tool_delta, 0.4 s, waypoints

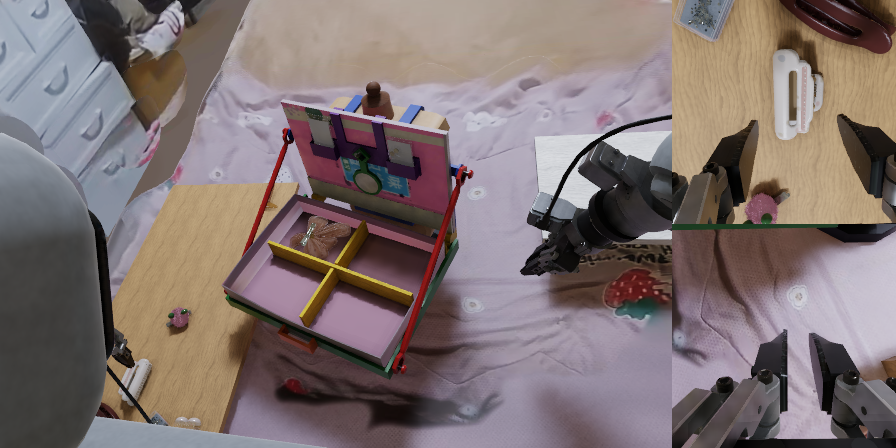R 146 674 460, -44 86 26, 52 0 86, 17. L -555 736 409, 1 100 0, -99 1 14, 51. Camera 860, -16 74 66, 98 22 0

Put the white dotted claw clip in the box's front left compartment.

R500500500500500500501 L506499547500499508501
